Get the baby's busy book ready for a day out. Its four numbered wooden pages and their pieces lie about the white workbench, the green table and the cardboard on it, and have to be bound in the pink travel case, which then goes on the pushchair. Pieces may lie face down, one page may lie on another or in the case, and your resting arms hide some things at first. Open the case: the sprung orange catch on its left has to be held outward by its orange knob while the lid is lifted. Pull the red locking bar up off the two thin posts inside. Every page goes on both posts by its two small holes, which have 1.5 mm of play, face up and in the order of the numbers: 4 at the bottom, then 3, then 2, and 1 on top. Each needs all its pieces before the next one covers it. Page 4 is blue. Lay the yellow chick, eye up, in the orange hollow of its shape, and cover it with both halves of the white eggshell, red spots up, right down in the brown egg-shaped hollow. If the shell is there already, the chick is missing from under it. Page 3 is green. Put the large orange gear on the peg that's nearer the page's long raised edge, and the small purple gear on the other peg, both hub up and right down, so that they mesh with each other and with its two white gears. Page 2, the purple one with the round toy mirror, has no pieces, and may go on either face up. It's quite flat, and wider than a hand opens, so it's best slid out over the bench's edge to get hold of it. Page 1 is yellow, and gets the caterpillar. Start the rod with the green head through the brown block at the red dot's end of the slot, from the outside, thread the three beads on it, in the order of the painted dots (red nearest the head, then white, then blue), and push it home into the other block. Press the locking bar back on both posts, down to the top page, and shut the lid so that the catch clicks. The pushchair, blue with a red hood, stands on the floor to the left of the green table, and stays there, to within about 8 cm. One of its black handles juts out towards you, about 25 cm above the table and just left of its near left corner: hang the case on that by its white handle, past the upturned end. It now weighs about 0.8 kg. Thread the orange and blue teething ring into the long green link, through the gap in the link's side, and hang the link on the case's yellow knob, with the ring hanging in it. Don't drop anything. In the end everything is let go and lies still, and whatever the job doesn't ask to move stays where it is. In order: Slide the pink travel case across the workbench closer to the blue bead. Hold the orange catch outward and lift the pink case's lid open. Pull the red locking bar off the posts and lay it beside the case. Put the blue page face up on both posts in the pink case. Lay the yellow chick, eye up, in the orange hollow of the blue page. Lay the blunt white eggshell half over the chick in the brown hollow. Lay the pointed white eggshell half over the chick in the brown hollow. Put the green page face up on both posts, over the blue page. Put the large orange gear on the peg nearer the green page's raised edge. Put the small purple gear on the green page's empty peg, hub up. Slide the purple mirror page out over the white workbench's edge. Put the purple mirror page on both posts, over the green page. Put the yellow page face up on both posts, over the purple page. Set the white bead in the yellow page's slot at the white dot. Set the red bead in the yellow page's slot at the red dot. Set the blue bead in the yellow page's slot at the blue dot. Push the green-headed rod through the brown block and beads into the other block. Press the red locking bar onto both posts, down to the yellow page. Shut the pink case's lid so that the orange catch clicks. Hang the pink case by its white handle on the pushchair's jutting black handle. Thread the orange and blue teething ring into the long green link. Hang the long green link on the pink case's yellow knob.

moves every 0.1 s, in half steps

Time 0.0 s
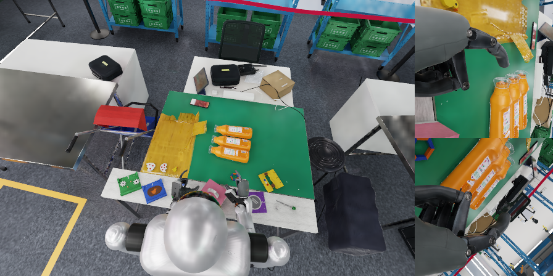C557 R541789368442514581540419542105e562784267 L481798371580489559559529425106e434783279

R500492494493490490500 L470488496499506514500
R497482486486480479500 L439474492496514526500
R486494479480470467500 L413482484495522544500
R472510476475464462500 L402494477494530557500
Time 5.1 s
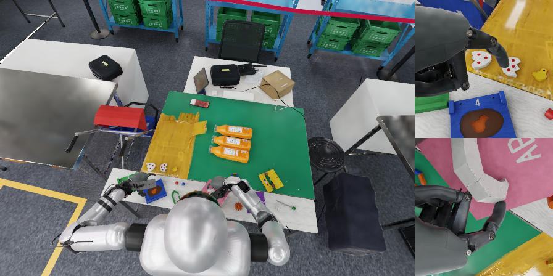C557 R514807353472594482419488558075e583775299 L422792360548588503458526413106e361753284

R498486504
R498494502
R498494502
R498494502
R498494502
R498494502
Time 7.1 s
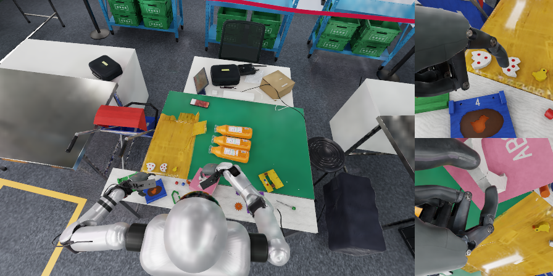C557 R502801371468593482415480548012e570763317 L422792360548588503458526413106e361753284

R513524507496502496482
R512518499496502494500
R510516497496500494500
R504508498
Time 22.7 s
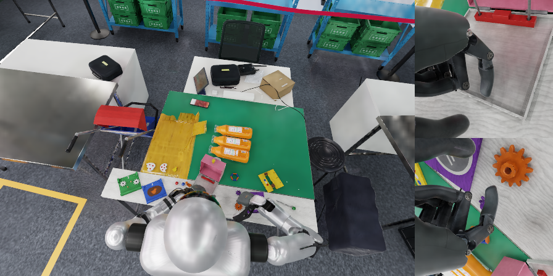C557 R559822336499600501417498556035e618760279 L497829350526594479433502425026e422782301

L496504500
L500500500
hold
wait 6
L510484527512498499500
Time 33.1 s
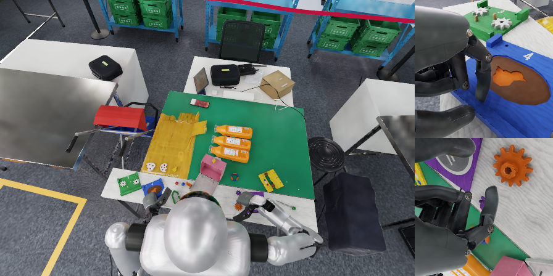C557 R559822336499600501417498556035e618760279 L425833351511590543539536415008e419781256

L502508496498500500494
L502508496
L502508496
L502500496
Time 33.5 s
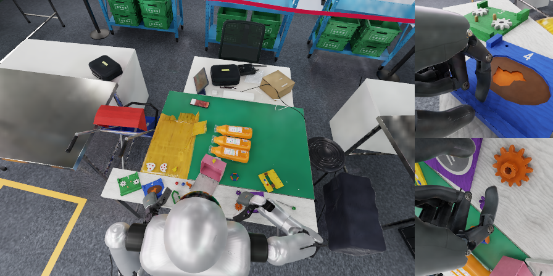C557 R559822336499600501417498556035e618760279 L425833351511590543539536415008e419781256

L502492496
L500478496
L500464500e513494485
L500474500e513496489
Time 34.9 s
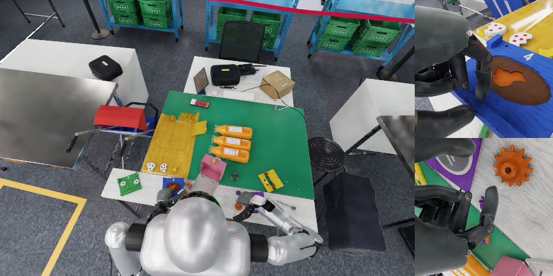C557 R559822336499600501417498556035e618760279 L456813349528591531498533406008e421780255

L628480499502552498494
L628496501504554498494
L626512499502552500494
L626516499502552502494
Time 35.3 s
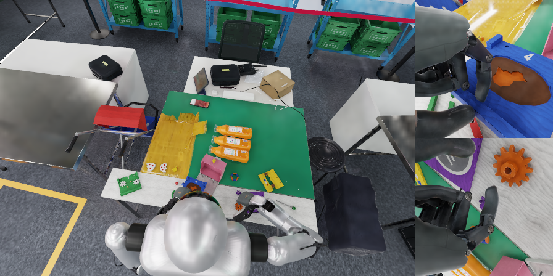C557 R559822336499600501417498556035e618760279 L479813348537590521467534412008e423783265

L576508500502530500494
L522498504502508500494
hold
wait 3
L515496519
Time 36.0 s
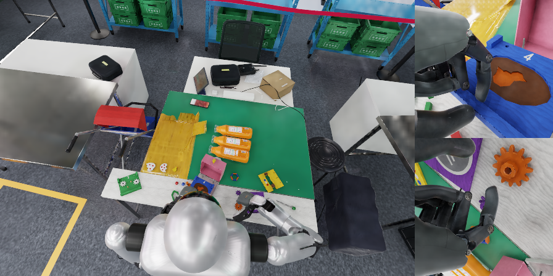C557 R559822336499600501417498556035e618760279 L488814348540590516456534417008e425784270

L525494536502500498494
L520490531
L516496527e498502534
L516500527e497502540
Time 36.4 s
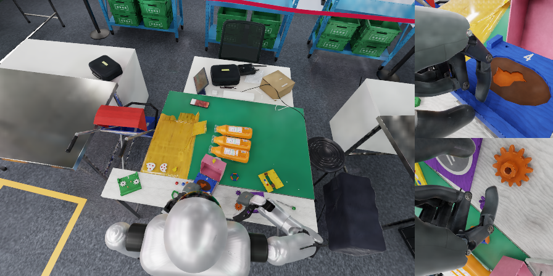C557 R559822336499600501417498556035e618760279 L493814355541590517456535417008e428784277

L512498525
L507502520
L509506515
L507502510
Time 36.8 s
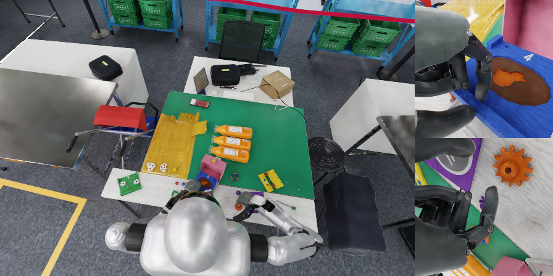C557 R559822336499600501417498556035e618760279 L495815358540590517456535418008e428784282

L502504504e485502515
L500508502e481502515
L496514502
L498512500
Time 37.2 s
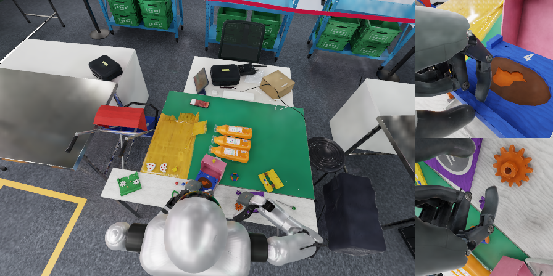C557 R559822336499600501417498556035e618760279 L495816359540590517456535417008e426784284

L498512498
L498512500
L498508500
hold
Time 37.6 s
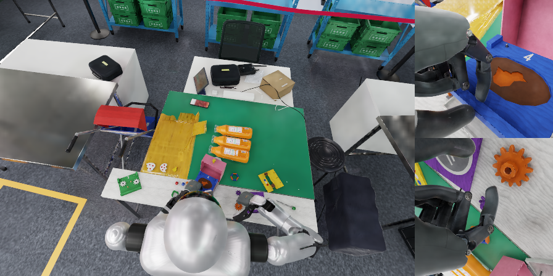C557 R559822336499600501417498556035e618760279 L495818358540590517456535417008e426784284

Le490500507
Le490500507
hold
hold
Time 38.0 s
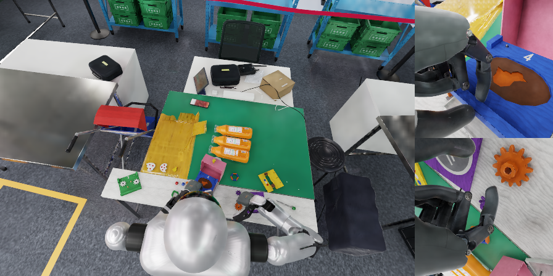C557 R559822336499600501417498556035e618760279 L495818358540590517456536418008e425784285

hold
L500518500
L500534500
L500538498
L502536500
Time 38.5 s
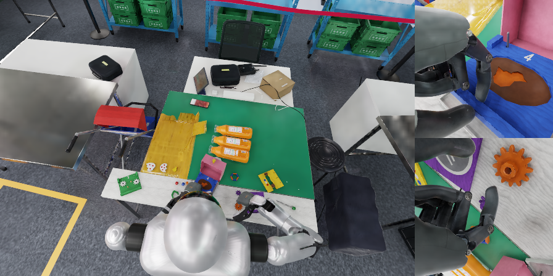C557 R559822336499600501417498556035e618760279 L495825358540590517456536417008e426784286

L502538500
L502536500e497498516
L502526500e495498516
L500518500
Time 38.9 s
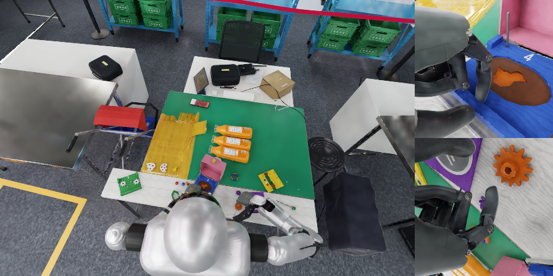C557 R559822336499600501417498556035e618760279 L495831358540590517456535417008e426784288

L500508500
hold
L502498500500500500515
L502494500500500500515
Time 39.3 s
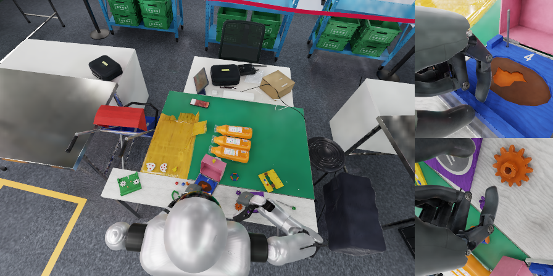C557 R559822336499600501417498556035e618760279 L495831358540590517456536418012e426784288

L502490500500500500510
L500488500
L500494500
Le490500507
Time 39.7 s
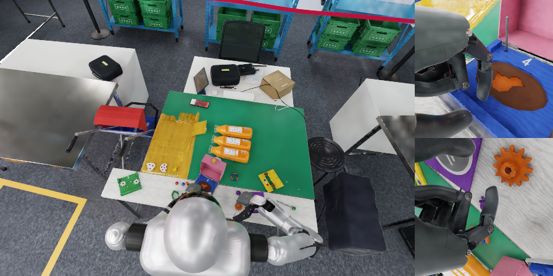C557 R559822336499600501417498556035e618760279 L495830359541590517456536418016e426784288

Le490500507
L496502500
hold
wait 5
L500472500
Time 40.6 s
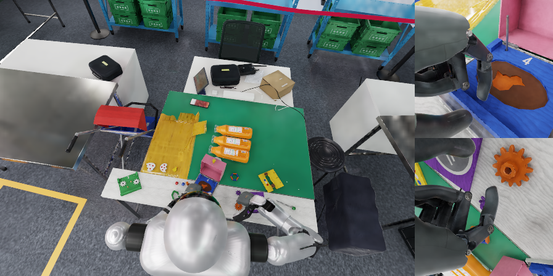C557 R559822336499600501417498556036e618760279 L495829358540590517456535417016e424784289

L500442500
L472434528503500510514
L440442553501496520514
L415446578504492528522
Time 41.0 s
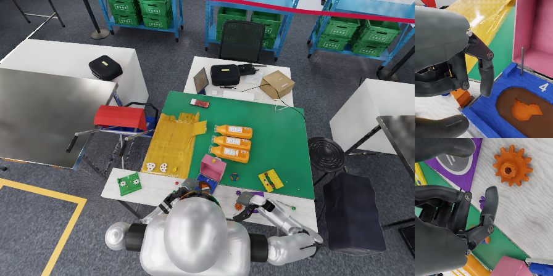C557 R559822336499600501417498556036e618760279 L487818364530594517454530417031e420784292

L412450585504494532517
L406466591504494534517
L405480593504494534512e494486551
L404508589504492534508e497484546
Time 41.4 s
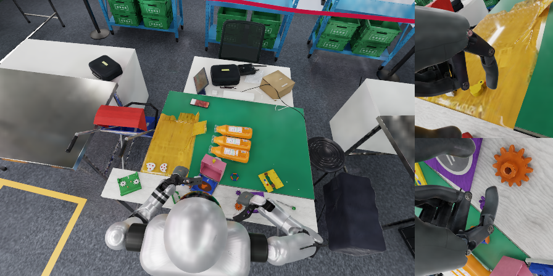C557 R559822336499600501417498556036e618760279 L467814382504598519451519415050e415781304

L414526582502492530505
L410538581502494532500
L410540583502494532500
L447522550501496520500
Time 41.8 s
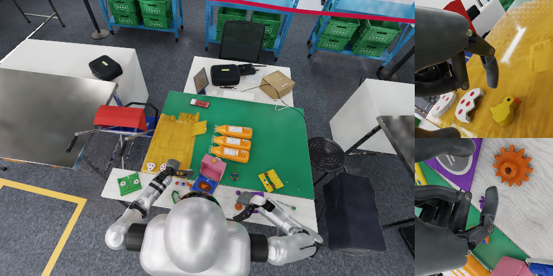C557 R559822336499600501417498556036e618760279 L451822396484597520451510413052e413776314

L485500519
L504498502
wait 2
L504498502
hold
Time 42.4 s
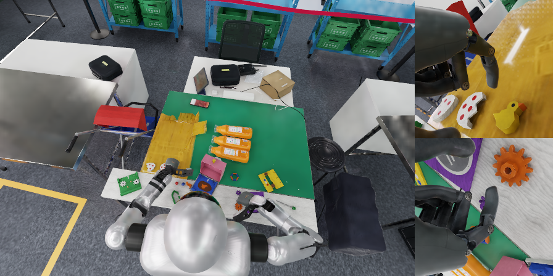C557 R559822336499600501417498556036e618760279 L449822398481596520452509413052e414775315

hold
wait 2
L505516510
L509532517
L509536517498502500496
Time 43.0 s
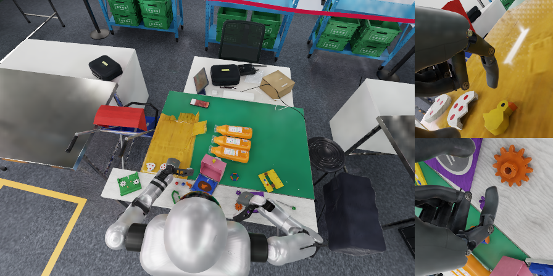C557 R559822336499600501417498556036e618760279 L450825400481596521452509413052e416774317

L509532515
L505524508
L504520502
L500514500500500500490
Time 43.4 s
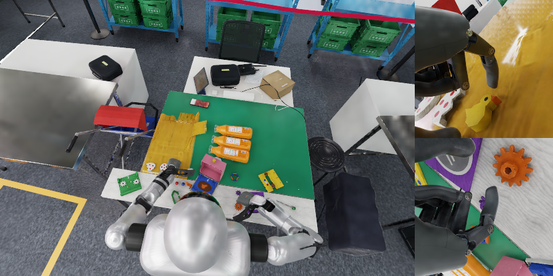C557 R559822336499600501417498556036e618760279 L451831402481596520451509413049e419773320

L500508500500500500490
L500504500500500498489
L502502500500500498493
L500502500500500500465
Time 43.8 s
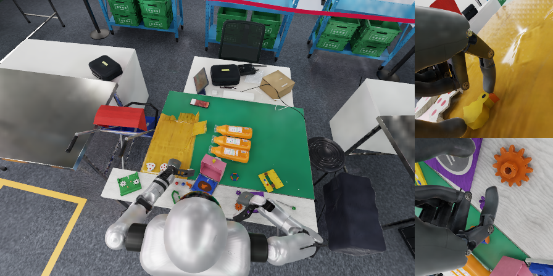C557 R559822336499600501417498556036e618760279 L451832402482596520451509413034e420773320

L500502500500500500468
L500502500500500500469
L500502500500500500469
L500502500500500500469
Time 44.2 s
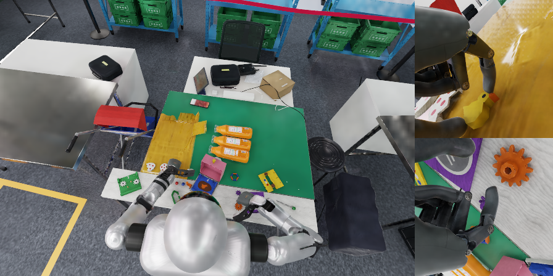C557 R559822336499600501417498556036e618760279 L451832402482596521451509413033e420773320

hold
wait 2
L502478498
L504456496
L542444475500520500490
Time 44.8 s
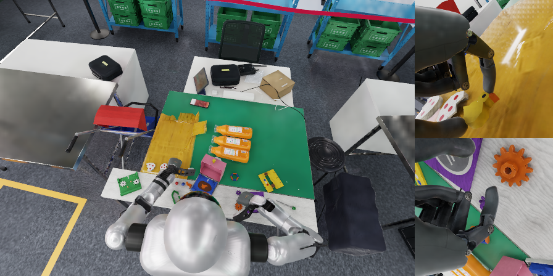C557 R559822336499600501417498556036e618760279 L454826401482596521448509415033e418773319

L579444450500538500490
L602450436502548500490
L600458435502548500490
L604480434500548500490
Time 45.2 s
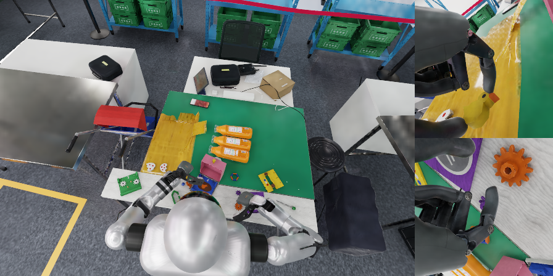C557 R559822336499600501417498556036e618760279 L474817388490596525423509437033e418775317

L605498434500548500490
L609518434500550500490
L608534436502548500490
L585548450502536502490
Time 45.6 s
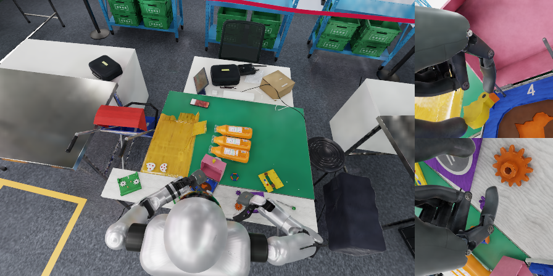C557 R559822336499600501417498556036e618760279 L494821376498596527407509464033e423774318

L564554463500528500490
L531534482498514500490
L510508495
L502498504e497494508
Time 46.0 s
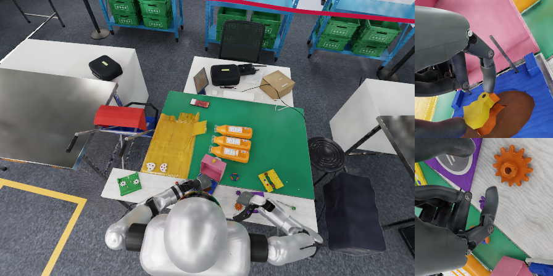C557 R559822336499600501417498556036e618760279 L502828371502596527404509475033e429773318

Le497496508
L496498504
L494500502
hold
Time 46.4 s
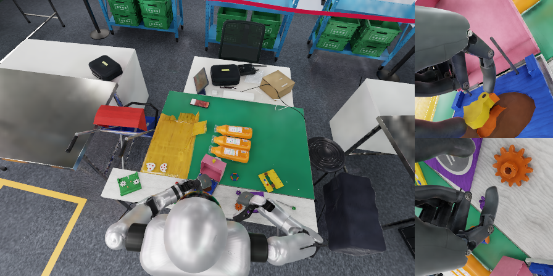C557 R559822336499600501417498556036e618760279 L502828371502596527403509475033e429773319

hold
hold
L500504500
L498508500504500500490
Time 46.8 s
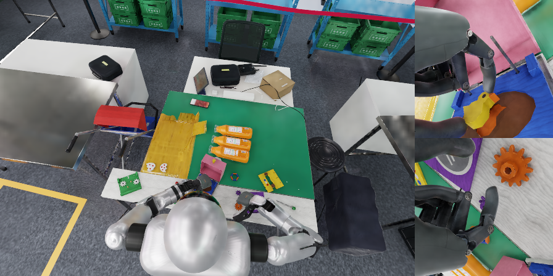C557 R559822336499600501417498556036e618760279 L502828371502596528404509475033e429773319

L496512500
L496512498
L496512498
L500512496
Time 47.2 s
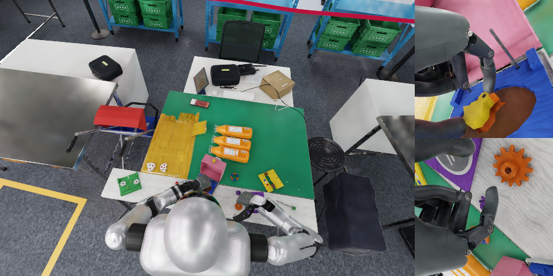C557 R559822336499600501417498556036e618760279 L501830372502596529404509475033e429773319

L502510496
L504504496e499496508
L504500498e497496508
L498498504
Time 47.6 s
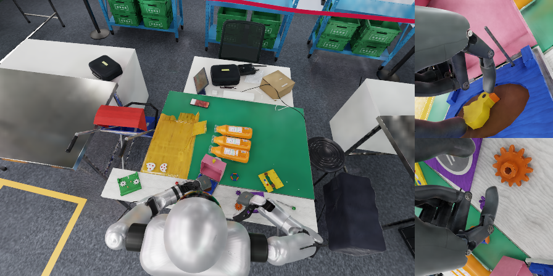C557 R559822336499600501417498556036e618760279 L501831371502596528404509475033e429772320

hold
hold
hold
hold
L498498502
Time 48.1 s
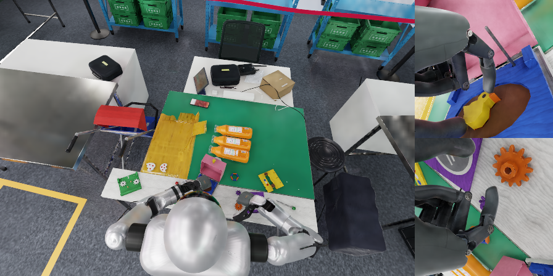C557 R559822336499600501417498556036e618760279 L501831371502596529404509475033e429772320

L498496502500502498490
L500498500
L502502500
hold
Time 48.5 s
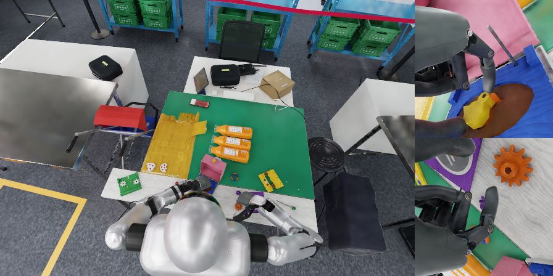C557 R559822336499600501417498556036e618760279 L501831371503596529403510476033e428772320

hold
L504498498
L504498498
L504498498
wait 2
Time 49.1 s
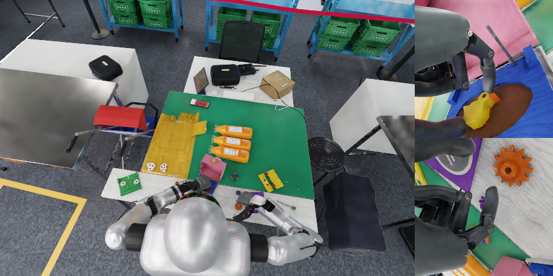C557 R559822336499600501417498556036e618760279 L501831371503596529403510476033e428772320

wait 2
L502498500
L502496498
L502500498
L500504500
L498506500
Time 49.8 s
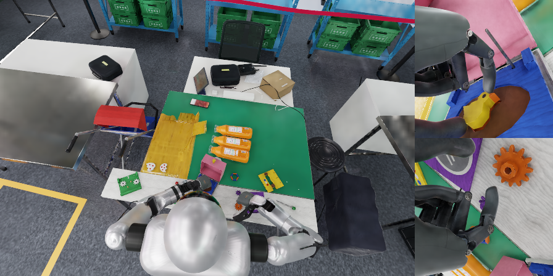C557 R559822336499600501417498556036e618760279 L502831371503596529403510476033e429772320

hold
hold
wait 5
L500498500500500500514
L500498500500500500511
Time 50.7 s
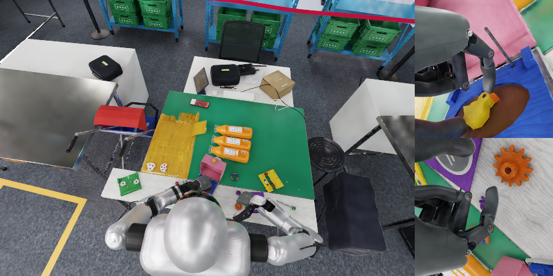C557 R559822336499600501417498556036e618760279 L502831371503596529403510476035e429772320

L500498500500500500509
L498498500
L498474500
L498454502
